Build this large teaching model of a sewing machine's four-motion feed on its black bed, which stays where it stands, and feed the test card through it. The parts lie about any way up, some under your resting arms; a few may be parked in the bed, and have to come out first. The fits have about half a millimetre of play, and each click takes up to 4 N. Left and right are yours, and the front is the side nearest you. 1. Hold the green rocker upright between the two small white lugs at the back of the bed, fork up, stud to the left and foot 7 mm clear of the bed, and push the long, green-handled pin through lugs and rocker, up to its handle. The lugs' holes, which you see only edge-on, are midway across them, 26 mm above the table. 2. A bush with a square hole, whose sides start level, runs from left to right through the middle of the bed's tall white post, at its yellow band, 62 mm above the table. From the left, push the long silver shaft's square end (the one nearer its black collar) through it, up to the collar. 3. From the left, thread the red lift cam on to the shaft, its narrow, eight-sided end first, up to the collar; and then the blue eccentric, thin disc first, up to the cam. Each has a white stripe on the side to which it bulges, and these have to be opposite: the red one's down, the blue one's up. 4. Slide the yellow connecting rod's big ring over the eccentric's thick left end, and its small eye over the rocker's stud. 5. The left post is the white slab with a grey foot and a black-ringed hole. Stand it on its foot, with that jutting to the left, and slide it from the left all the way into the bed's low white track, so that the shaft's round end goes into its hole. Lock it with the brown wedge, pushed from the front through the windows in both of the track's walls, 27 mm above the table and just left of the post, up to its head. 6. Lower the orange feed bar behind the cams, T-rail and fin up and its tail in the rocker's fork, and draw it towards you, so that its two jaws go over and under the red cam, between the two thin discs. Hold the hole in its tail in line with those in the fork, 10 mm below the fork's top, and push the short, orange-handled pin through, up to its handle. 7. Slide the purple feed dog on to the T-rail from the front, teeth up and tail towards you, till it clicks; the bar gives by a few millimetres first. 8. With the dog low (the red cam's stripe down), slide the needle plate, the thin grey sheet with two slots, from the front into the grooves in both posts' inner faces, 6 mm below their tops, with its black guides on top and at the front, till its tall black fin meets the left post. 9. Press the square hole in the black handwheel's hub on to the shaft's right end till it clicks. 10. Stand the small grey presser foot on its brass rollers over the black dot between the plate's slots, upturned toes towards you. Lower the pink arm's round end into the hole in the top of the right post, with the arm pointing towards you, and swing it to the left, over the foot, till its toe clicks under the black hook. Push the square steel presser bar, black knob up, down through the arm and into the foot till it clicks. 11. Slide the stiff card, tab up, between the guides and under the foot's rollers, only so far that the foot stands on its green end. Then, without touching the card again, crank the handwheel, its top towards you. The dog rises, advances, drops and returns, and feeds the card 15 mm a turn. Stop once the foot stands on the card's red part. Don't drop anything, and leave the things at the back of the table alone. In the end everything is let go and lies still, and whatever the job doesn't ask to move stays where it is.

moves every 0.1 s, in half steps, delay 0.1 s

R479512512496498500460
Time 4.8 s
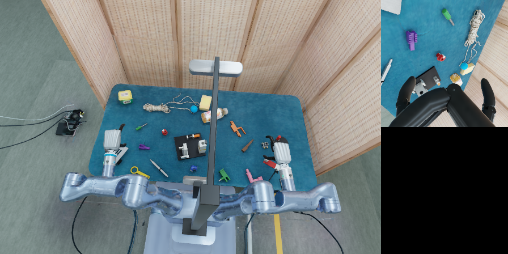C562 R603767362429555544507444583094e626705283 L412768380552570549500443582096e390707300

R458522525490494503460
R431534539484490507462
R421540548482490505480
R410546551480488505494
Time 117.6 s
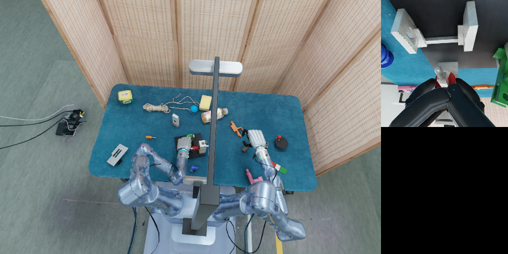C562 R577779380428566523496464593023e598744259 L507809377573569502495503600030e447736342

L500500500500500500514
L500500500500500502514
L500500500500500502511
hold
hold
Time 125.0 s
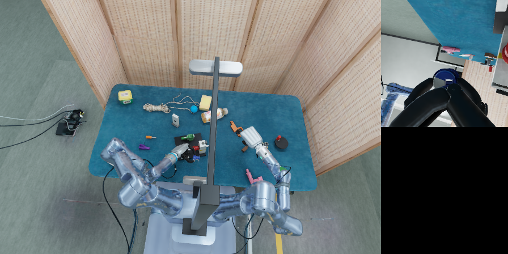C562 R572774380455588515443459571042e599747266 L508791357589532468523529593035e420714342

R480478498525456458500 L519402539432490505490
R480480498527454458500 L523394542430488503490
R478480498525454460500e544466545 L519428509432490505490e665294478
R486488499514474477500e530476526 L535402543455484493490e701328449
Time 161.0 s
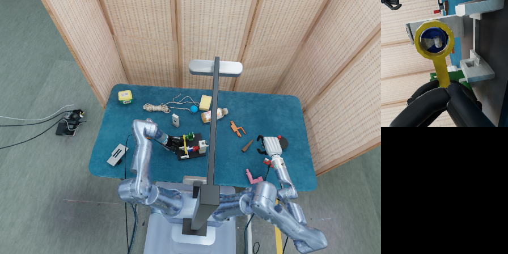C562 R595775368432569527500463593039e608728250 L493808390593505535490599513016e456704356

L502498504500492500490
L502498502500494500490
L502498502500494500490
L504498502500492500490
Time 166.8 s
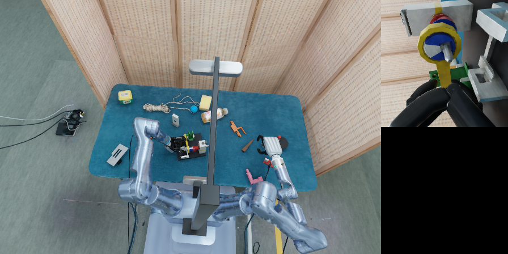C562 R595775368432569527500463593039e608728250 L495808391583508555488599503021e458699356

hold
L492502499
L486502497
L473502494
L465500491
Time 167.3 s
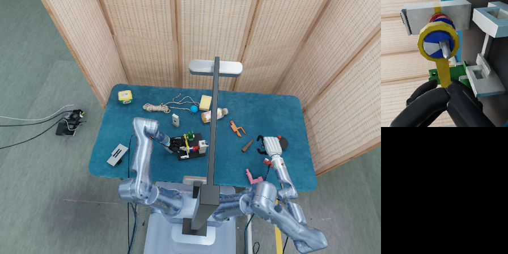C562 R595775368432569527500463593039e608728250 L493808391583508555488599504021e457699356

L459502489
L459502489
L469502492
L480502496
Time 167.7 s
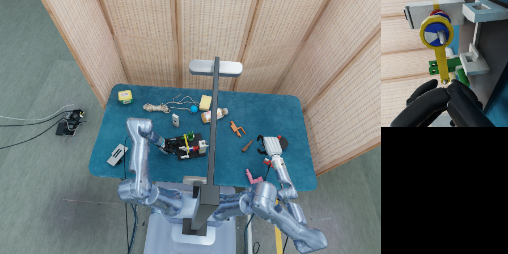C562 R595775368432569527500463593039e608728250 L486808389583508555488599504021e451698356

L492500497
hold
hold
hold
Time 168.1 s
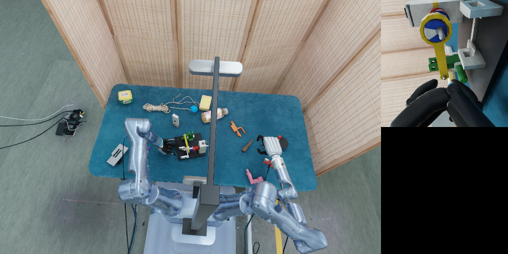C562 R595775368432569527500463593039e608728250 L484808388583508556488599504021e450698356

L497494508509512507508
L495486518519524513508
L493476535531534518505
L491472541536538523500
L490468547538540525500
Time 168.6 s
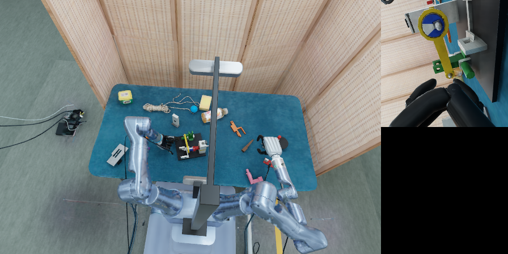C562 R595775368432569527500463593039e608728250 L483805392592510539480595523025e450694356

L491468547540542525500
L490470547540542525500
L490470547540542523500
L488472547540542523500
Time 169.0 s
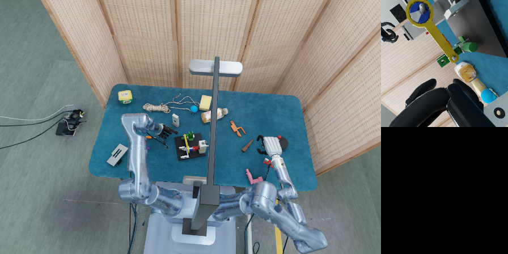C562 R595775368432569527500463593039e608728250 L481798402597522508478577560025e447687355

L485474545540540523500
L487474545538540523500
L485476545538540521500
L487478545538540521500
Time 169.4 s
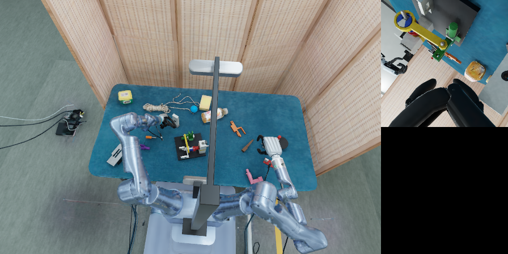C562 R595775368432569527500463593039e608728250 L479794410592537488488557582025e438686354

L485478545538538519500
L487478545538542521500
L483482545538542521500
L485486545538544521500
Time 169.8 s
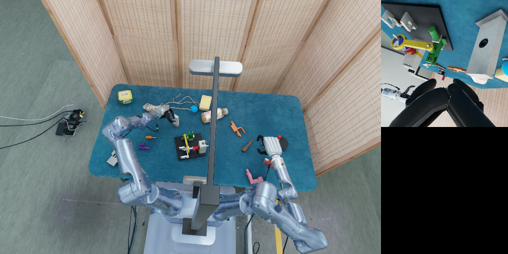C562 R595775368432569527500463593039e608728250 L476789420576559472513528595026e426694350

L485490541538544521500
L489492539538542521500
L489498537536542519500
L494506533529538516500
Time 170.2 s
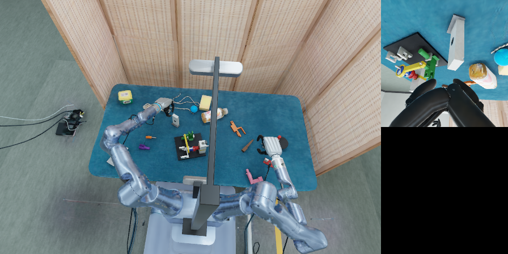C562 R595775368432569527500463593039e608728250 L473787428557577470538508592026e419705346

L496514524525530512500
L505524512517520507500
L510534501508512503500
L512532495502506500500
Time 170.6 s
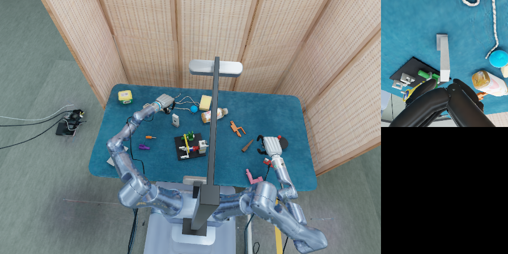C562 R595775368432569527500463593039e608728250 L472790433542587474556497583026e420721342

L512526493
L506514496
L502506498
hold
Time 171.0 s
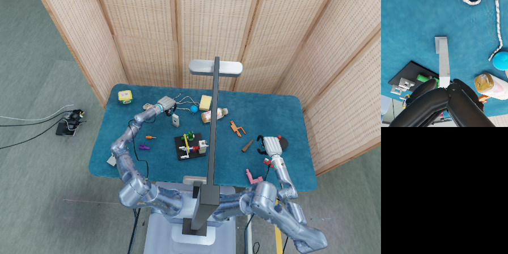C562 R595775368432569527500463593039e608728250 L474794432543587474557497582026e423725341

hold
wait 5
L504506498
L506510498
L504510498
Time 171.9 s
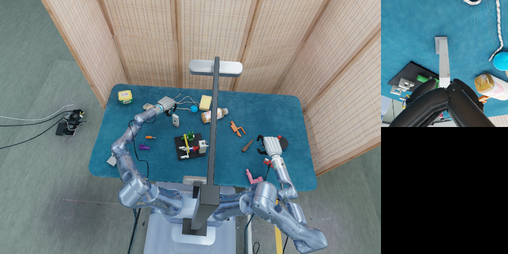C562 R595775368432569527500463593039e608728250 L474795432543586473557497582026e423726341

L504510498
L506510496
L506510496
L504512498
